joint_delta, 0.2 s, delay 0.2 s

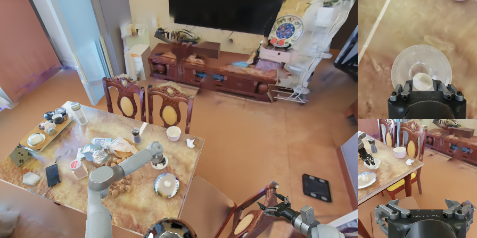R joints -142 48 111 121 53 -31 -50, 299 -465 301, 75 31 -58, 38 -92 0, 102. L joints -12 -70 75 -56 -147 36 -49, 652 82 31, 24 -5 -97, 3 -100 6, 44. Camera -50 -9 1263, 68 -4 -73, -4 -100 1

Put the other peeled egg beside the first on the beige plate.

L464519491463461508457495
